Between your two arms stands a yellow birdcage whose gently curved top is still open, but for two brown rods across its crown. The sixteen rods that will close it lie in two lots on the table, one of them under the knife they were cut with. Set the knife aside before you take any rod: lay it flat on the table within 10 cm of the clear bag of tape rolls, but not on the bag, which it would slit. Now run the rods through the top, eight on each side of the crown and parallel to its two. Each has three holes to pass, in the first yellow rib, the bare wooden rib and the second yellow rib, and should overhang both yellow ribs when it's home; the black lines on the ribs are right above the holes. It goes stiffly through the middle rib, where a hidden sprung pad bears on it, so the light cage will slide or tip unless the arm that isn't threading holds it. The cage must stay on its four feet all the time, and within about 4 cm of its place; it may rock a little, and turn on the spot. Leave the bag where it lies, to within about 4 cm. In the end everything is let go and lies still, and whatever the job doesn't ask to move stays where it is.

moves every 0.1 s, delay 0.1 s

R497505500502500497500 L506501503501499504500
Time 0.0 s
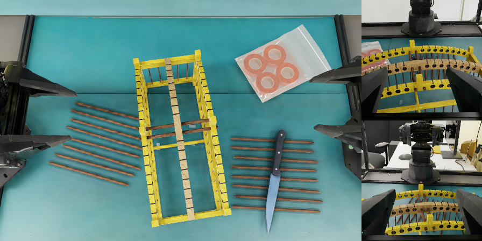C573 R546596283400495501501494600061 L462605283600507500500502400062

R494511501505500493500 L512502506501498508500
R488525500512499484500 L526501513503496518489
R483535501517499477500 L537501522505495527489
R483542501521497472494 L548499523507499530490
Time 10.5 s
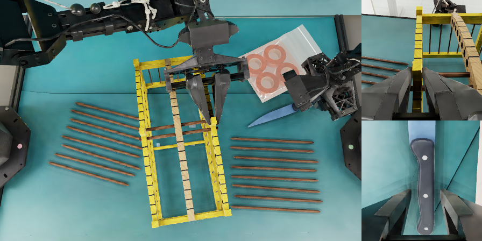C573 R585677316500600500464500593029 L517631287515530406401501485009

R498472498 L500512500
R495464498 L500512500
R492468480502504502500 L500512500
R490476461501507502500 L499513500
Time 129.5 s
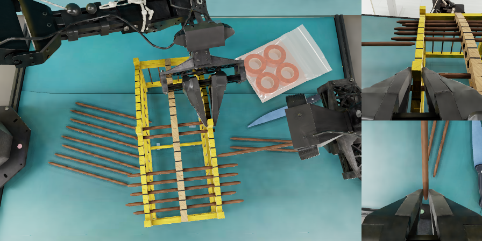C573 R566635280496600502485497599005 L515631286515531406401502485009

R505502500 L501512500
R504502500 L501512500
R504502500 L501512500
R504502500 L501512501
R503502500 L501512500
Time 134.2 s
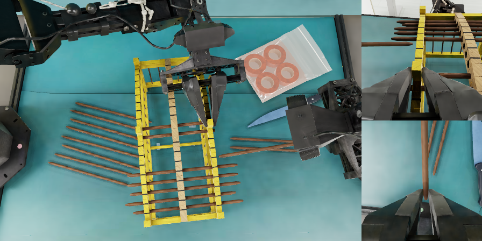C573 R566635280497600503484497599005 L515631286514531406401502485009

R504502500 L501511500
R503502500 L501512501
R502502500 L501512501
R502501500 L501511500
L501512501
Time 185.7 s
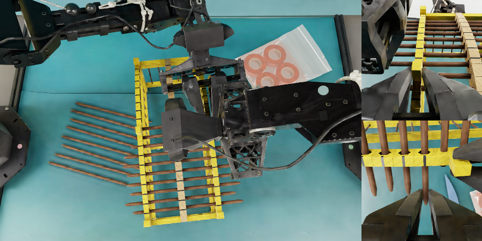C573 R525638282502599511489490599004 L515631286515531406401502485009

R491499499 L501512501
R494499500499500502514 L501512500
R496499501500499501507 L500512500
R496499500 L500508500
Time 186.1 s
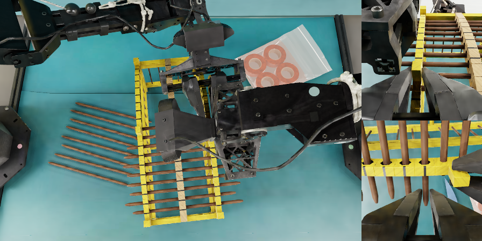C573 R523638281502599510489490599010 L515631286515531406401502485009

R497498500 L501505501501500500492
R500489498 L500503500
R503482498 L500500499500500500492
R498469488503503502505
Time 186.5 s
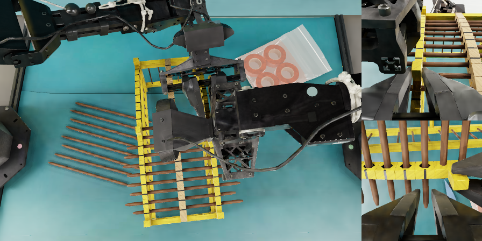C573 R522637281501599511489490599011 L515631286515531406401502485009

R493459479507507503505
R478457474516515507509 L500500500500499500514
R466461474523520511507 L500498500501500499512
R459468484526524517507 L500497501501500499515
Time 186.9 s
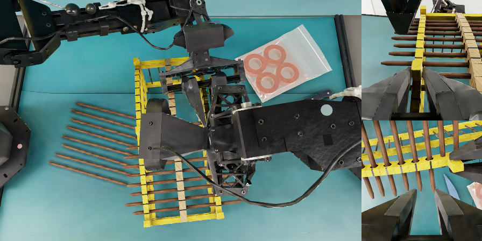C573 R517625276499597523504477597019 L515631285515531406401501485015

R456471493526526521500 L500497502500500499506
R458471496525526526505 L499489509500501499506
R461470495524525529500 L498483515500502500500
R466475493522525530500 L494473521502502501500
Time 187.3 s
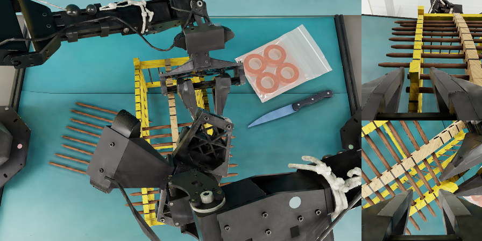C573 R501616273488584553543456579026 L515630285513531406401501487026

R470482494520526531500 L491466527503501503500
R474498503519527530500 L481453524508495504500
R477511511519529530500 L471439518513491505500
R480520516519527529500 L458436513519485507500
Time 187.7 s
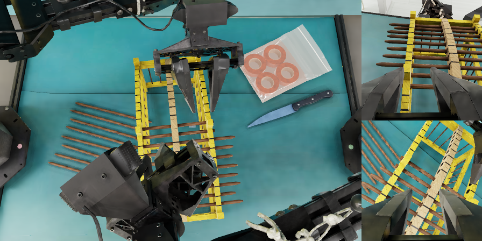C573 R490614271483563576580464548027 L510620290511537408401494486027

R483520516519525530500 L449446510522482511500
R487516513517519526500 L442475516525477517500
R490511511515515523500 L439499522527475521500
R495503508511510517500 L435515527528472522500
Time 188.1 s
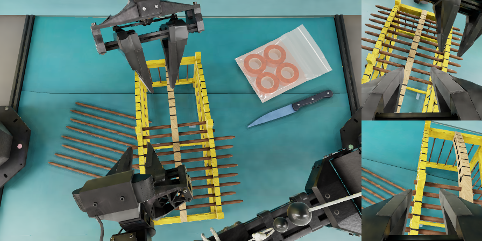C573 R483624275489541591597487518027 L492605293520563425409484462027

R498498507508507512500 L431521530528472521500
R500493505504504507500 L428523531528472519495
R501491504503502504500 L428525533528472517495
R501490503502501503500 L431531532526473515494
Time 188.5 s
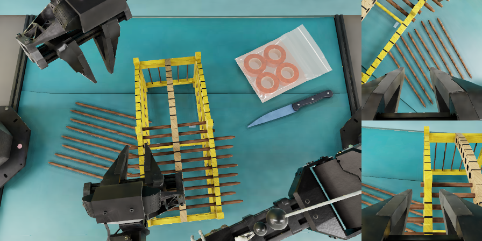C573 R482627276491533594599497511027 L467611301521588458432482429025

R502491505501502502500 L433538531524474514500
R502491504 L440550527520476514500
R502490504 L446559522516479514500
R501490503 L456566519513482513500
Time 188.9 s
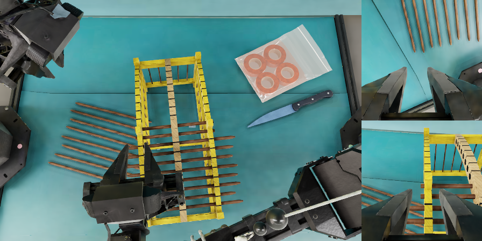C573 R482627276491532594599497511027 L444624309514598489458496409021

R501492503 L462570517511485511500
R501494501 L484572514507491507500
R501495500 L503572511503496504500
R501495500 L510564507501499503500
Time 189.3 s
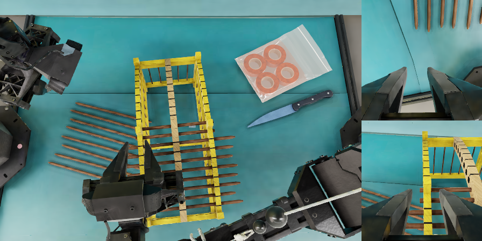C573 R482626277492531595600498509027 L435647313506600502472504404021

R500495500 L508556503
R501497499 L503546502
R500498500 L500543502
L499534502
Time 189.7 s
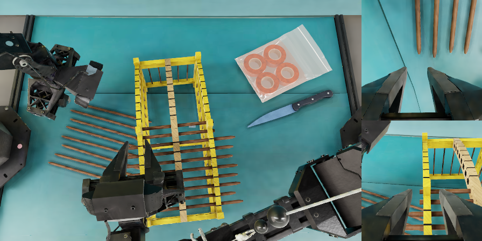C573 R482625277492531595600499509027 L437664314505600503473504404021

L497528502
L497518501
L497512501
L497508501
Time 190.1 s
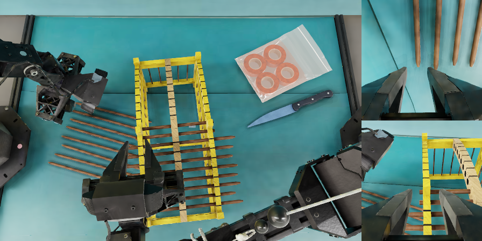C573 R482625277492531595600499509027 L438670314505600503473505404021

L497507501
L497507501
L497507501
L497505501
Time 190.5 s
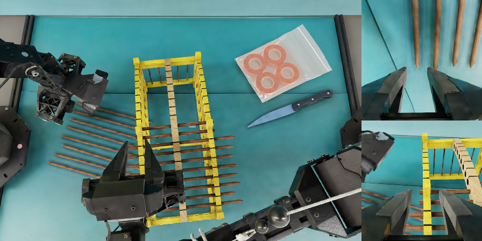C573 R482625277492531595600499509027 L437671314504600503473504404021

L498503501
hold
hold
hold
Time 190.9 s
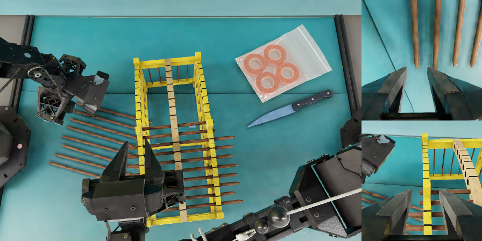C573 R482625277492531595600499509027 L437672314503600503472503404021

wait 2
R500507504 L501504501
R500512510 L502509502499499501500
R500518516500499500500 L503512503499499502500
R500520522 L504512503
R500516521 L505508503500500501500
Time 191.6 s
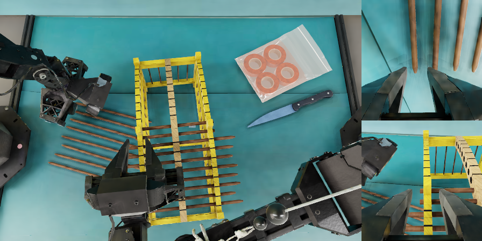C573 R482628280490531595599500510027 L436676314500600501473501404021

R500512517 L506504504
R501507510 L506501503
R502504505 L505500503
R502503502500500500472 L504501501
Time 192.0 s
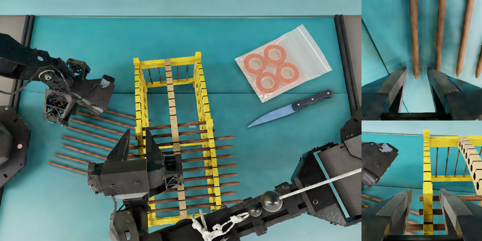C573 R481632284490531595599500511027 L437678314499600501473500404021

R502502501500501500472 L504502502
R501502502500501500486 L504502502
R501503502500500500491 L505503502
R501502502500500500491 L505503502
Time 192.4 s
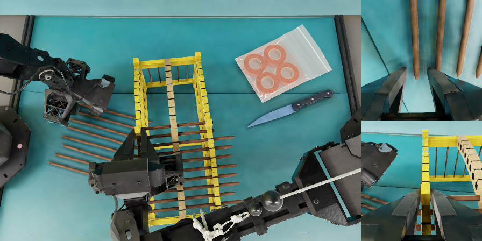C573 R482632285490531595599500510009 L437678314499600501473501404021

R501501502500500500491 L504503502
R500502501 L503503501
R500501501 L503503501
R500502501 L503503501
R500502501 L503503501
R500505500 L503503502
R501508500 L503503501
R501511501499501500491 L503503501
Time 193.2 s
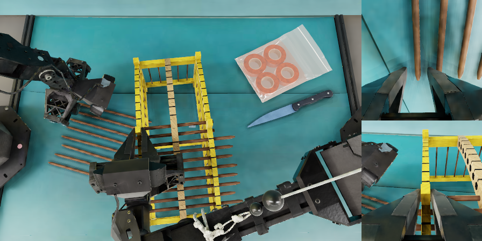C573 R482632285490531595599500511009 L437678314500600501473501404021

R501513500 L502503500
R501513500 L503503501
R500513499 L502503501
R501513500 L503503501
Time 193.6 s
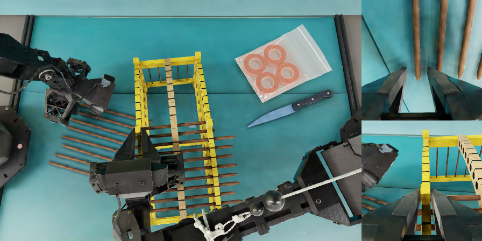C573 R482632285489531595599502510009 L437678314500600501473501404021

R501513500 L503503501
R501513500 L503503501
R501512500 L503503501
R501512500 L503503501
R500513500 L502503501
R501513500 L502503501
R501513500 L503503501
R500512500 L502503501
R500512500 L503503501
R501512500 L502503501
R501513500 L503503501
R501512500 L503501501499500500492
R500511500 L503500501499500500492
R501512500 L503500502500501500483
R501512500 L502499502500500500486
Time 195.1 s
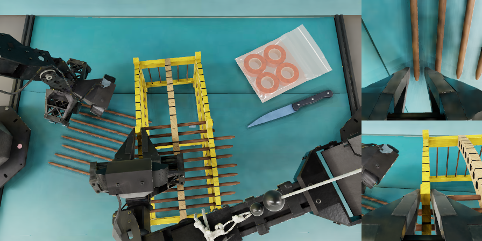C573 R482632285489531595599502510009 L437678314500600500473500404010

R500513500 L502499502
R500512500 L502500502
R501513501 L502499502
R501513500 L502499502
R500511499 L502499502
R501512500 L502499502
R501513500 L494497504
R501512500 L486495506
R500511500 L476491507
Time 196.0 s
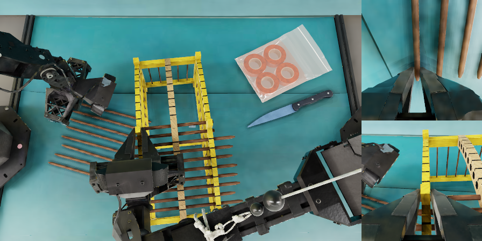C573 R482632285489531595599503510009 L437678315499600500473500404005

R500512500 L469488506
R501512500 L473472502
R500513500 L479459497500499499497
R500512500 L481444491500488499497
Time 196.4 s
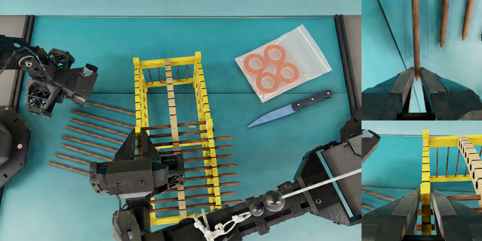C573 R482632285489531595599503510009 L428671317499600500474500403004

R501512500 L480436488501477499497
R501512500 L483439489501474500497
R501513499 L487446491501477499497
R500512500 L501462497500486499497
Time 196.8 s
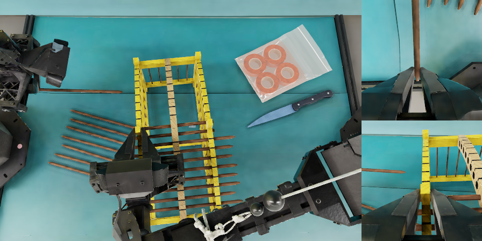C573 R482632285489531595599503510009 L421652314499600500500500400004

R500512500 L514475502501494499497
R500512500 L520486503
R501513500 L521492502
R501513500 L514495501
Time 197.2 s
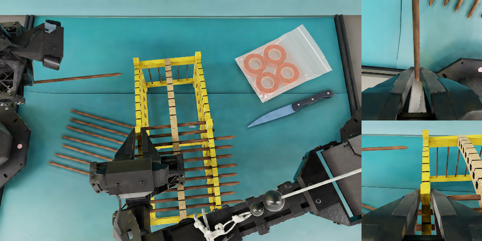C573 R482632285489531595599503510009 L424644314499600501510501401004

R501512501 L508497501
R501513500 L504498501
R500512500 L504498500
R500512500 L504497501
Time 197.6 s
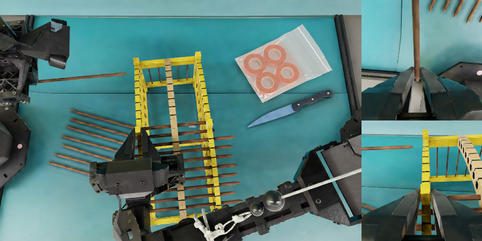C573 R482632285489531595599503510009 L426643314499600501510501400004

R501513500 L504497501
R501513500 L503498500
R500512500
R500512500
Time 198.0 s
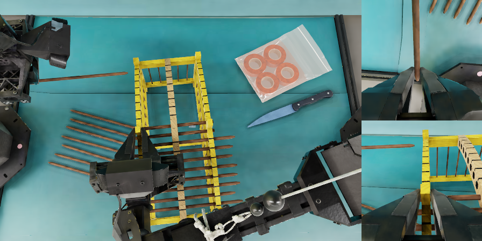C573 R482632285489531595599503510009 L426643314499600501509501400004

R501513500
R501513500
R501513500
R501513500
R500512500 L502500500
R500512500 L504500501
R501512500 L506500501500499500497
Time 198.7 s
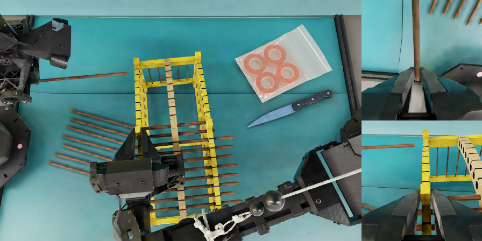C573 R482632285489531595599503510009 L427643314500600501509501400004

R500513500 L507500501
R500511500 L507500500
R500512500 L507500500
R501513500 L507500501
